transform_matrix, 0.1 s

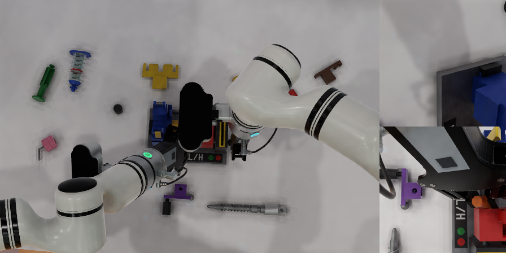R 354 -67 54, 0 1 -100, 100 -1 0, 12. L 351 21 51, 46 -39 -79, 86 0 50, 17. Camera 158 9 917, 25 1 -97, 4 -100 0
right matrix: 0.005 1.000 -0.003 0.354 1.000 -0.005 0.011 -0.067 0.011 -0.003 -1.000 0.054; gripper: 0.012
left matrix: 0.198 0.864 0.463 0.351 0.919 0.001 -0.394 0.021 -0.341 0.503 -0.794 0.051; gripper: 0.017

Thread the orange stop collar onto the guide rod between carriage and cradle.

right matrix: 0.004 1.000 -0.004 0.353 1.000 -0.004 0.010 -0.065 0.010 -0.004 -1.000 0.054; gripper: 0.007
left gripper: 0.015
